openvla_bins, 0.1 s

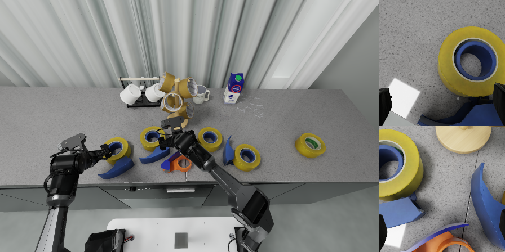R -60 57 719, -19 0 98, 96 -21 19, 99. L -389 126 660, -26 6 96, 86 -44 26, 99. Camera 783, 4 -57 -82

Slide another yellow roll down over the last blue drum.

done
